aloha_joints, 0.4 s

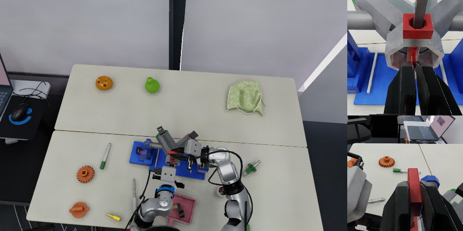R joints -70 -37 20 13 38 36 65, 339 0 256, 12 96 -26, 99 -11 6, 10. L joints -36 -4 -21 -33 -49 72 69, 323 3 147, 91 -9 -41, -10 -99 0, 3. Camera 39 -18 1109, 47 3 -88, 6 -100 0
[-0.630, -0.073, -0.367, -0.581, -0.847, 1.251, 1.208, 0.04, -1.229, -0.650, 0.342, 0.229, 0.658, 0.625, 1.140, 0.12]

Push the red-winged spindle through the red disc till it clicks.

[-0.630, -0.073, -0.370, -0.581, -0.847, 1.251, 1.208, 0.00, -1.196, -0.639, 0.356, 0.247, 0.640, 0.574, 1.150, 0.00]
